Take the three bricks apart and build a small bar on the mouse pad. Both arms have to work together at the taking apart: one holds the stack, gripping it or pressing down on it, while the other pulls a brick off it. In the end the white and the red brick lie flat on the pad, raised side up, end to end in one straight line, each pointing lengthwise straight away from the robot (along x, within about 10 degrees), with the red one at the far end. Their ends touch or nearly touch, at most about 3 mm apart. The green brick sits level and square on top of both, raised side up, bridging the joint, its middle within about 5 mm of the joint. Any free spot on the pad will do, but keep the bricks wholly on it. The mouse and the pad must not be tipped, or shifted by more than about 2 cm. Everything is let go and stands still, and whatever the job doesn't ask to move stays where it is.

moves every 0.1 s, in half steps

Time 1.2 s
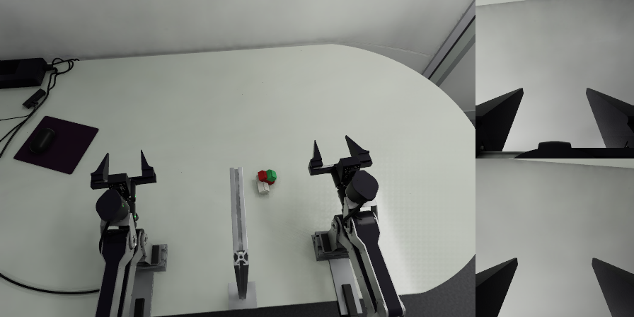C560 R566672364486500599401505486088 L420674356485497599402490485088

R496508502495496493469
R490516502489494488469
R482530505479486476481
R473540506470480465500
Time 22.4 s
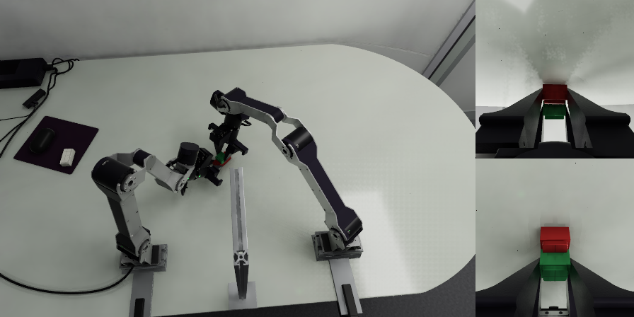C560 R483723377473591468574498433031 L482728374552567553427502569031

R500472506
R500470506 L496504499
R517474520 L496504499499498501514
R528482541 L499502499499498501510
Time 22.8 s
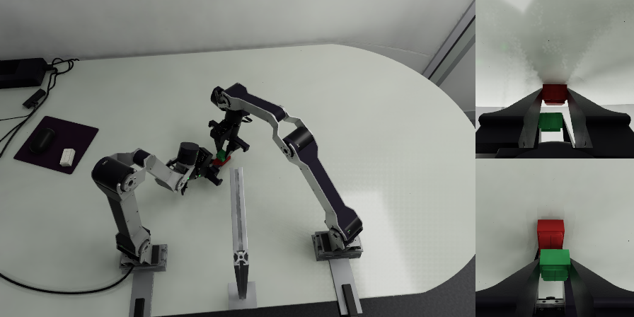C560 R484719377474591467575497434031 L482728375551567553427501568032

R540502558 L501498499500500500508
R544518562
R530536544 L509498505
R520540529 L513498512
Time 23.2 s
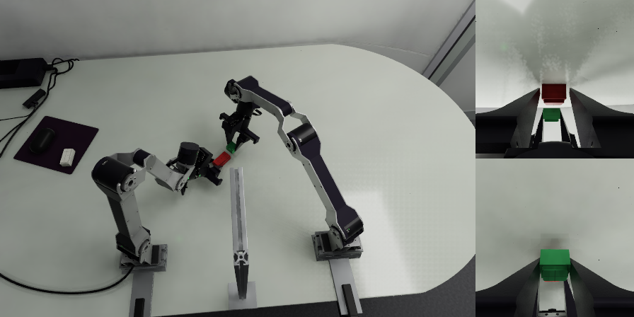C560 R493722387473590467574497433031 L482728375551568554426501568041

R506538517 L521498522
R501534511 L524500527
R500526508 L525500526
R499518507 L522502520
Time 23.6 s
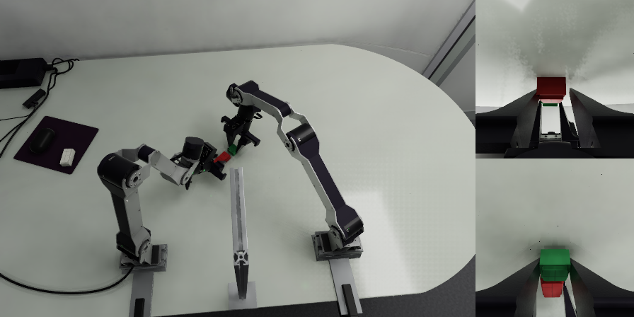C560 R494728388473590467574498433031 L485728380551567554426501568041

R496508507 L512502511
R496502507 L506502503
R498502509 L503502500500500500460
R499502507 L503500500500500500460
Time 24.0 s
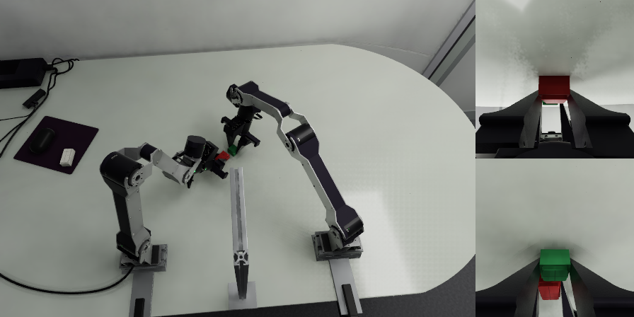C560 R493728388473590467574498433031 L486728381551567554426502568031

R499500507 L503500500500500500470
R499500504 L503500500500500500470
R499500504 L501500501500500500470
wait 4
R500500500500500500519
R500500500500500500519
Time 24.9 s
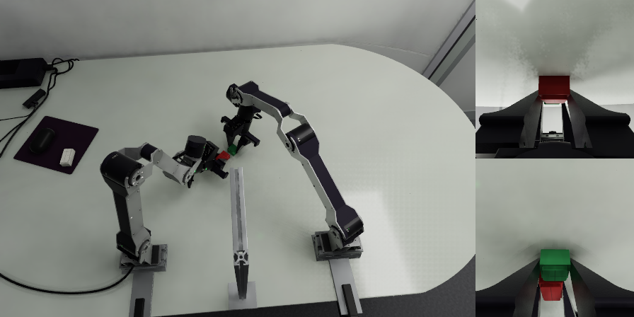C560 R493728389472591468574499433039 L486728381551567554426502568031

R500500500500500500516
hold
hold
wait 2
R503492503 L493490499
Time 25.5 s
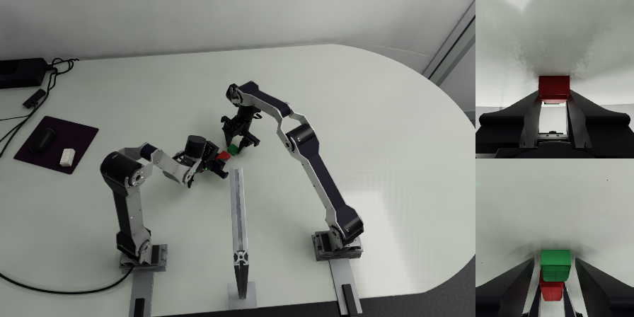C560 R493728389473591468574499433048 L486728381551568554426502568031

R506482505 L487480499
R508470510 L460468502501496501490
R512462514 L437460507503494500490
R513466512501504501500 L402468516501486499490
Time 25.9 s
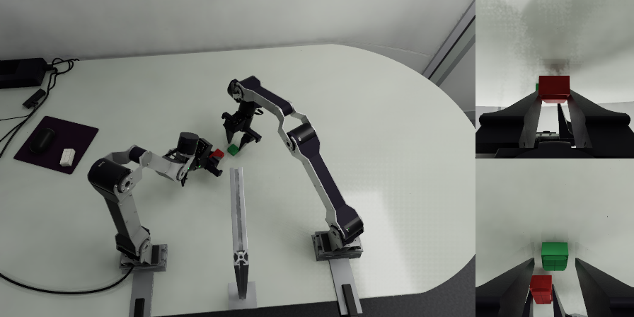C560 R495724390473590467575498433048 L481725381550568554426501567031

R515472508 L378480522501480499490
R534468496500516500500 L364490525501476499490
R556464486499526499500 L360494524501474499490
R584460473499540499500 L358494523501474499490
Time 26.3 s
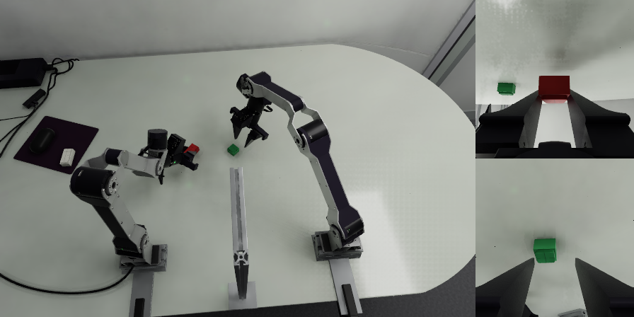C560 R502718390469591473566500424048 L456722386542568560417501556031

R597464461499548499500 L359494521500476500490
R604470448497552500500 L357494521500474500490
R604472445496552502500 L357494524503474500490
R599474447494548500500 L357492527503474500490
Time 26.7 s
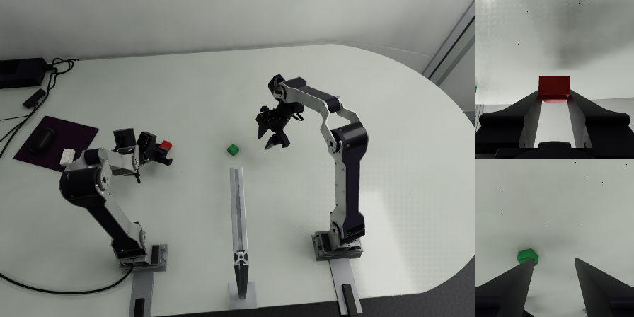C560 R522711384461591485536500407048 L431721389533568566410501544031

R594474453497546500500 L358496523500474500490
R568480464499536501500 L358496523500476500490
R547486472499526501500 L360496524501476499490
R522494485497512500500 L358498523501476499490
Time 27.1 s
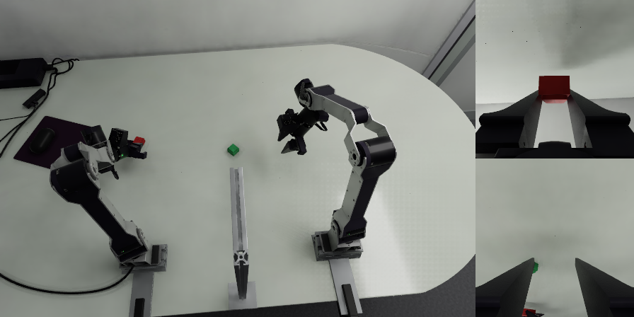C560 R534707379459591493515499401048 L406721393523568570405501531031

R505498491 L359498521500476500490
L359498521500476500490
L361496522501478501490
L359498521503478500490
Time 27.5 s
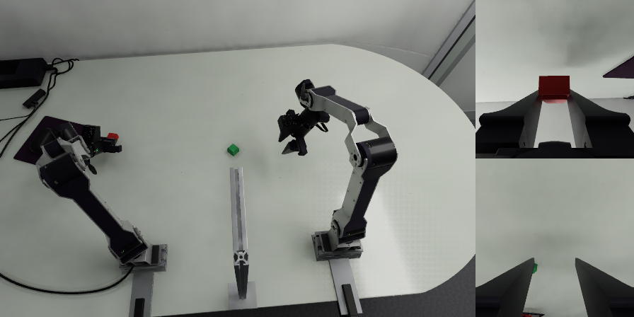C560 R534707378459591493515499401048 L381720398513568572401501516031

L361498520501478499490
L361500520500478500490
L362500521501478501490
L376506517501480501490
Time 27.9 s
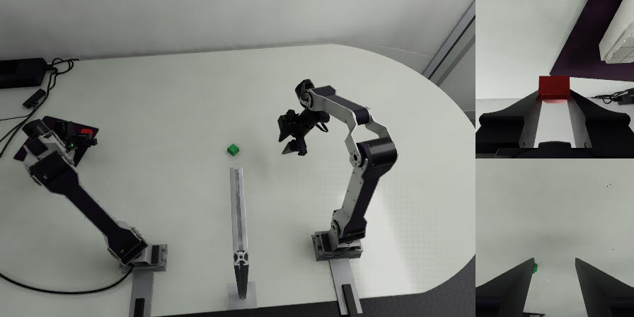C560 R534707378459591493514499401048 L357719402503567574400501503031

L392512512500482500490
L427524506500490500490
L453532501
L476534497
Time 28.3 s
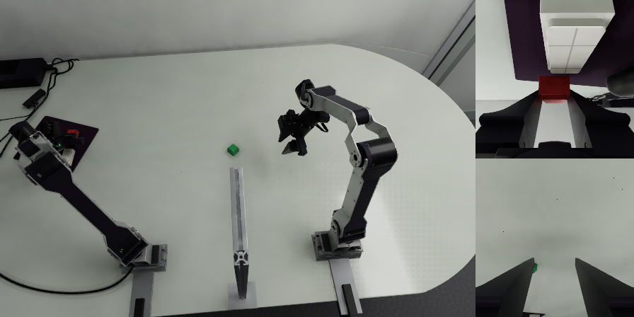C560 R534707378459591493514499401048 L345722403498568574400501497031

L483528498
L489518501
L492512500
L496508499
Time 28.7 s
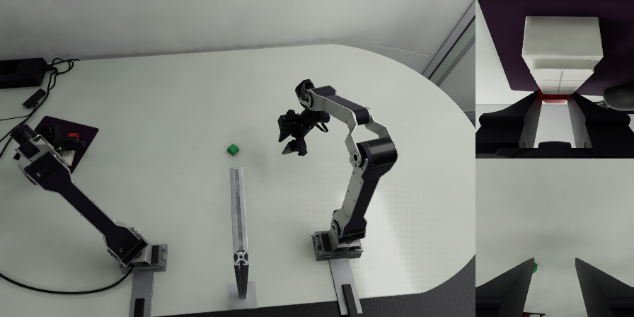C560 R534707378459591493514499401048 L343727403499569573400502496031

L497504494
L497500492
L498500490
L498498490
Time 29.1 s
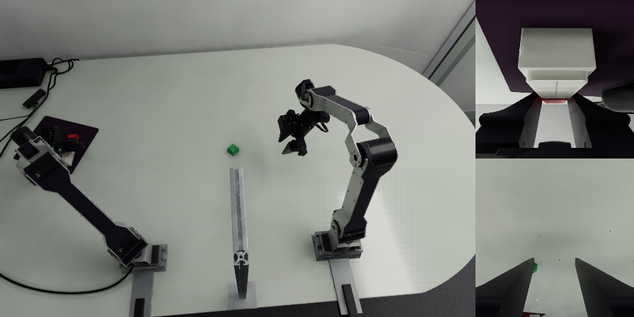C560 R534707378459591493514499401048 L342728402499568573400502496031

L498498490
L498498493
L498500496
hold
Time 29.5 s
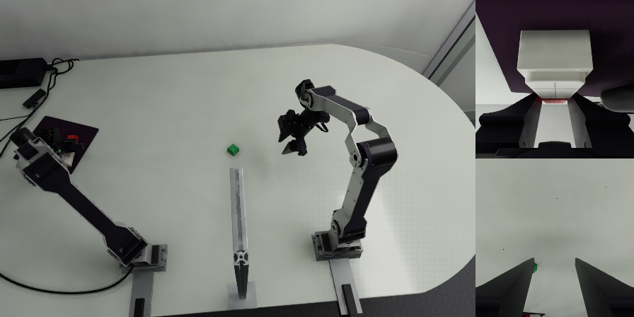C560 R534707378459591493514499401048 L342728401499568573400502496031

hold
hold
hold
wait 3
L500498500500500500514
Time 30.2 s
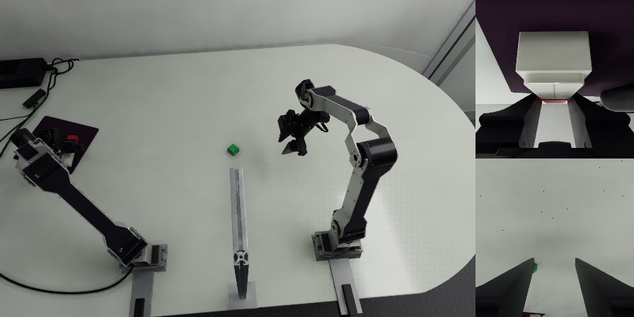C560 R534707378459591493514499401048 L342728401498568574400501497031

L500498500500500500511
L500500500500500500509
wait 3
L500490500
L501482499
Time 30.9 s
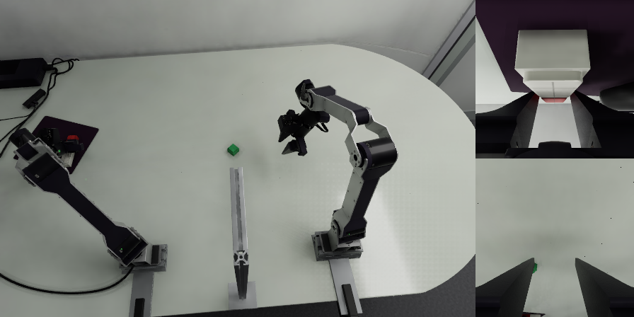C560 R534707378459591493514499401048 L342728401498568574400501497041

L500466497
L500458492
L510462492
L519472493
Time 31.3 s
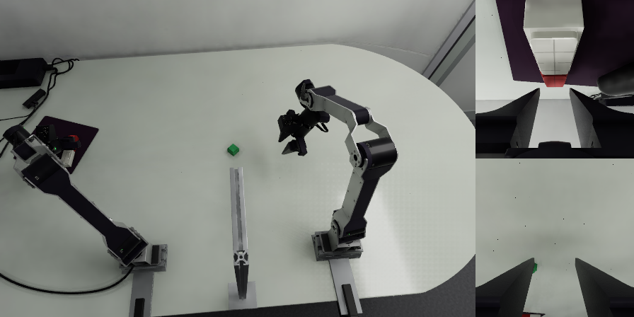C560 R534707378459591493514499401048 L343721399498567574400500497041

L558482493494504500508
L585486493492508500508
L615486499490514502505
L626488498492516503500
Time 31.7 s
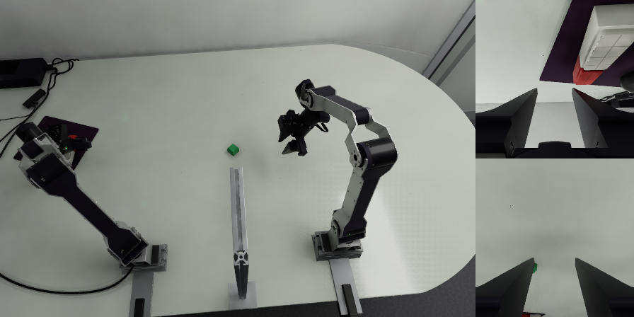C560 R534707378459591493514499401048 L357720397501571570400500501048

L633492496490518502500
L631492495490518502500
L631492495489518503500
L633494493489518503500
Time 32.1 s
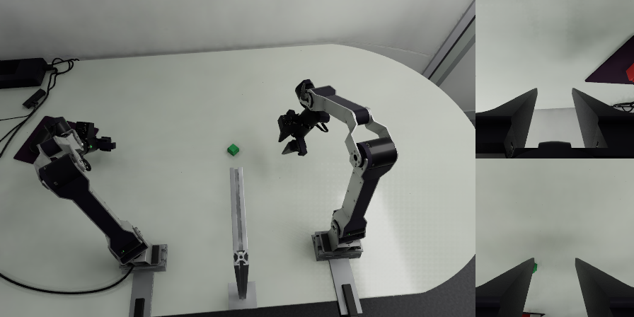C560 R534707378459591493514499401048 L380719396507576564401499511048

L634492495492518503500
L634494495490518502500
L634494495489518503500
L634494492489518503500
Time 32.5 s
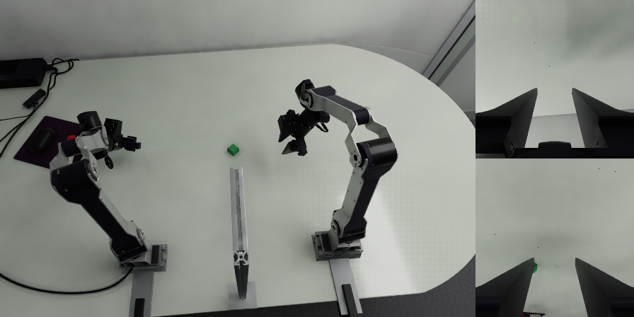C560 R534707378459591493514499401048 L404718395511581558402499521048

L637496492489520503500
L635496491489520503500
L635496491489520503500
L635496491489520503500
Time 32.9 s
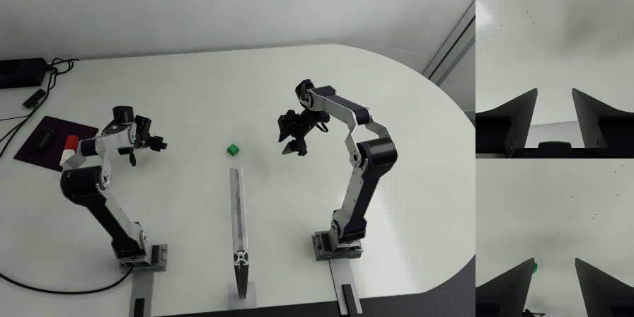C560 R534707378459591493514499401048 L427718393515585550405499530048

L635496491489520503500
L634496492490520502500
L634496495490520502500
L634498492489520503500
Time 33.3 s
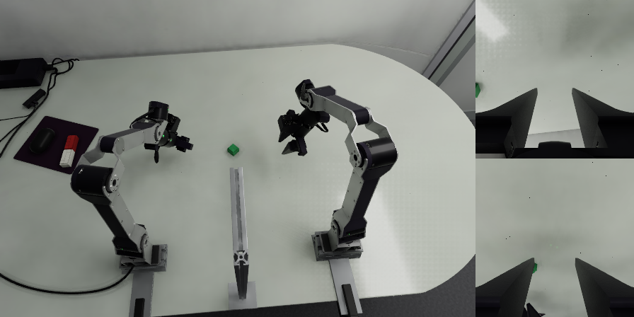C560 R534707378459591493514499401048 L448718391519588543408500539048

L631500492489520503500
L627500491490520505500
L599502492492516503500
L573502494493512502500
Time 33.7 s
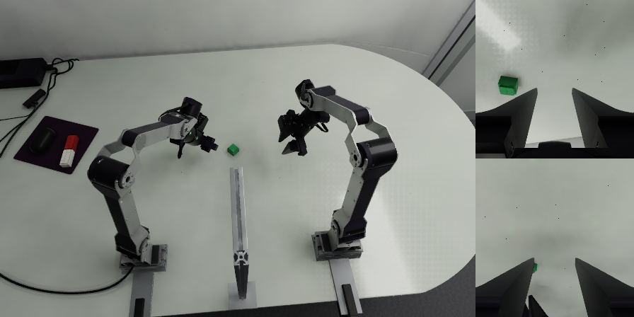C560 R534707378459591493514499401048 L471717390522591535413502550048

L538502497496506502500
L514502499
hold
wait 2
L514504499495502506500
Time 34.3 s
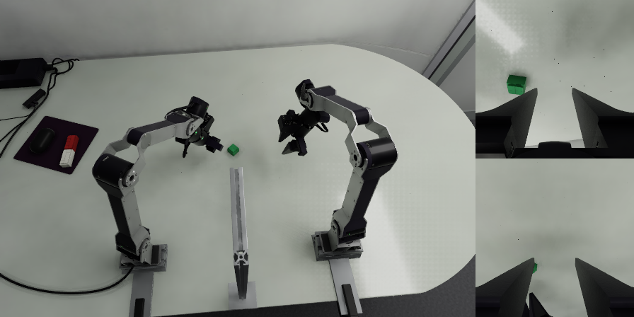C560 R534707378459591493514499401048 L474717389522592533414502551048

L530506500489506509500
L562508500481518515500
L584514500474524520500
L595520502471526520500
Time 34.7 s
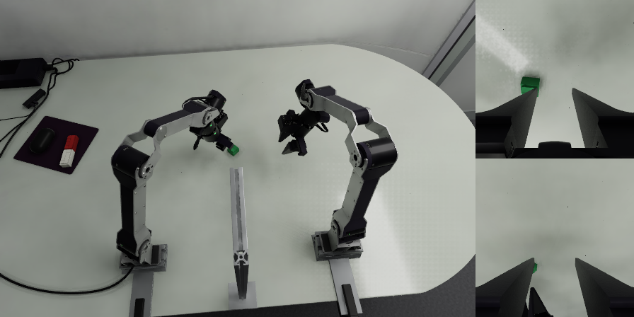C560 R534707378459591493514499401048 L484719389514597517419501559048

L592526503471526520500
L564534504481518515500
L541540505489512509500
L517544499495506506500
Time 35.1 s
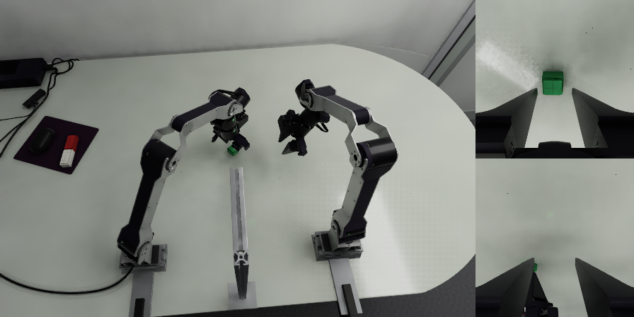C560 R534707378459591493514499401048 L494723389508600506426502567048

L507542501
L503530500
L501522501
L500512500
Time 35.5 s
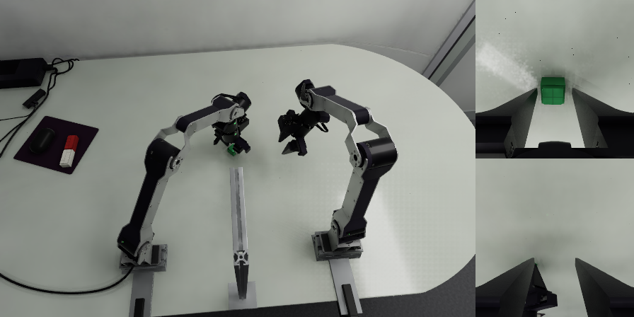C560 R534707378459591493514499401048 L495728389506600504426502568048

L500506500
L501502501501500499460
L501502501501500499460
L501502501501500499466
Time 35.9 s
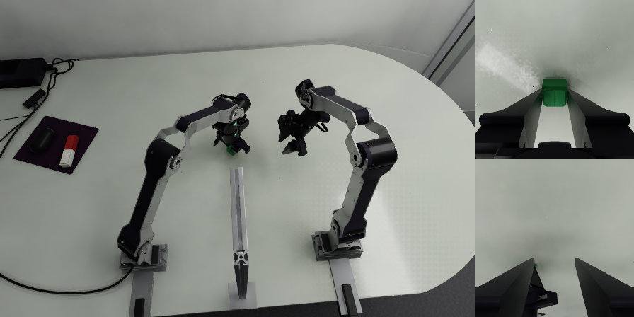C560 R534707378459591493514499401048 L495729389506600504426502568031

L501502501500500500470
L501500501500500500470
L500500500500500500470
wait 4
L500492500
L500486500
L494476500
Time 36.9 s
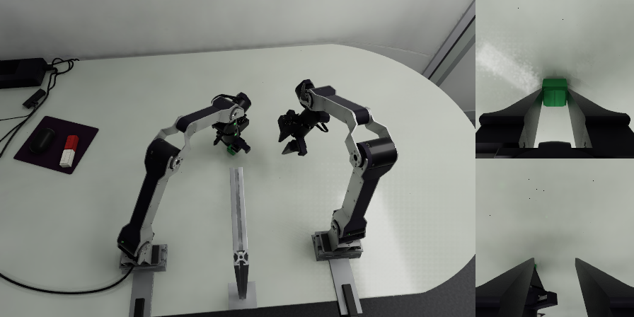C560 R534707378459591493514499401048 L495728389506600504426502568031

L487470499
L459462501501496499490
L435456500501492499490
L397466501500484500490
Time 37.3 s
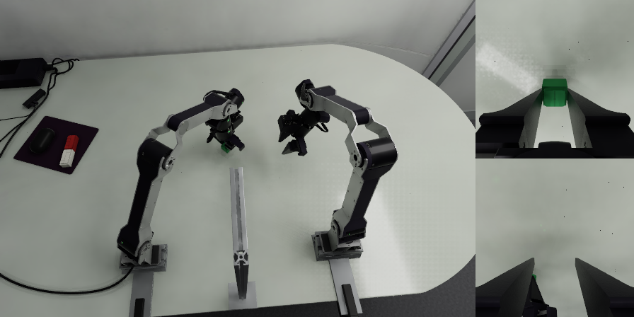C560 R534707378459591493514499401048 L490724389506600505426501567031

L377478502501480499490
L364486501501478499490
L363488500501478499490
L364488501501476499490
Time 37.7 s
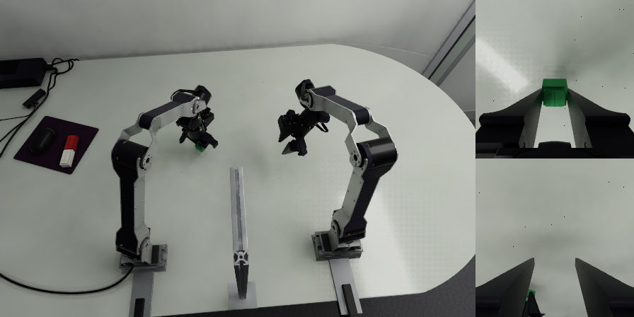C560 R534707378459591493514499401048 L463721389505600505418501557031

L364488501501476499490
L364488501501476499490
L364490501501476499490
L364490501501476499490
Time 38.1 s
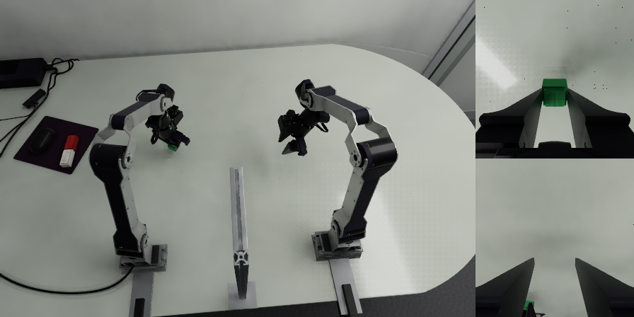C560 R534707378459591493514499401048 L439720389504600506411501545031

L364492501501476499490
L365492500501474499490
L364492498501474499490
L364492498501476499490
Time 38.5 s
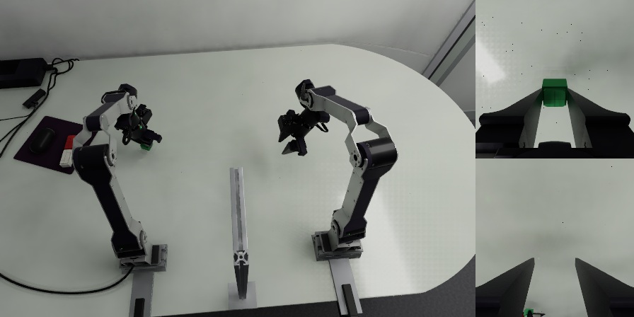C560 R534707378459591493514499401048 L415719389503600507405501532031

L364492498499476499490
L363494497499476499490
L364496498499476499490
L364496498501476499490
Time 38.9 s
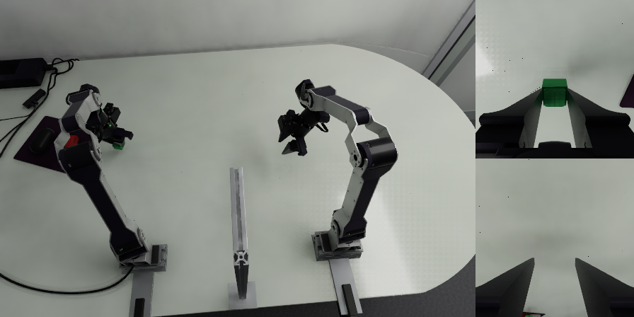C560 R534707378459591493514499401048 L393718389502600507402501521031

L364496498501476499490
L363496497500476500490
L363496497499476499490
L367498498499478499490
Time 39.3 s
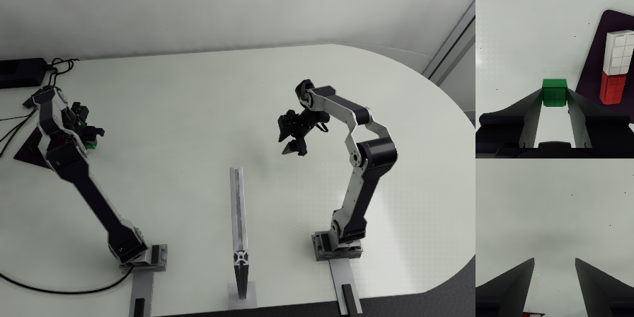C560 R534707378459591493514499401048 L365717389501600507400501505031

L367502498501478499490
L388508498501482499490
L409514496501486499490
L446520497499494499490
